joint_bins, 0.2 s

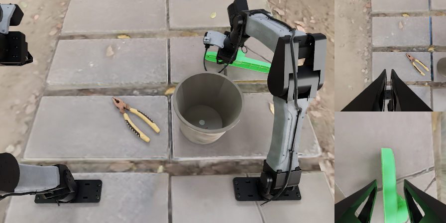R joints 8 131 107 -48 -5 -66, 508 -223 53, 29 14 -95, 93 -28 25, 57. L joints 13 80 104 -88 7 12, 275 353 301, 46 -2 -89, -1 -100 1, 13. Camera -91 8 712, 46 -1 -89, -1 -100 1

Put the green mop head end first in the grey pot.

128 128 128 128 128 128 146 128 128 128 128 128 128 31
